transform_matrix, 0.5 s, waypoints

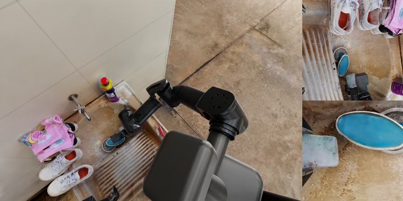R 403 -105 -144, 35 -8 -93, 81 -47 35, 58. L 292 227 110, 53 -41 -74, -61 -79 1, 107. Camera 152 6 918, 17 -33 -93, -88 -47 0
right matrix: 0.470 0.810 0.352 0.403 0.877 -0.473 -0.081 -0.105 0.101 0.347 -0.932 -0.144; gripper: 0.058
left matrix: 0.590 -0.612 0.526 0.292 -0.452 -0.791 -0.413 0.227 0.669 0.006 -0.743 0.110; gripper: 0.107

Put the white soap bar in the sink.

right matrix: 0.469 0.811 0.350 0.406 0.878 -0.472 -0.082 -0.103 0.099 0.346 -0.933 -0.164; gripper: 0.017
left matrix: 0.591 -0.611 0.526 0.292 -0.451 -0.791 -0.413 0.227 0.669 0.007 -0.743 0.110
